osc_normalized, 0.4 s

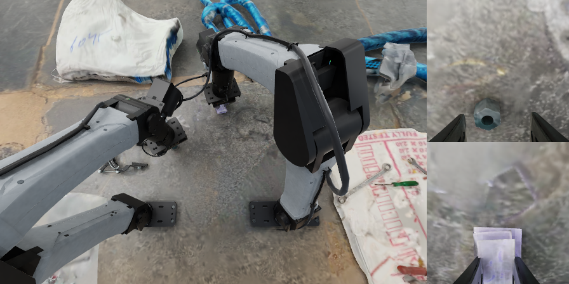R 354 -27 31, 0 0 -100, 29 -96 0, 25. L 217 126 38, 11 -4 -99, 49 -87 9, 49. Camera 57 -4 546, 30 0 -95, 0 -100 0

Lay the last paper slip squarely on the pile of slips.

[0.004, 0.003, 0.002, 0.000, 0.000, 0.000, 0.69, 0.002, 0.000, 0.002, -0.005, -0.013, 0.001, -0.01]
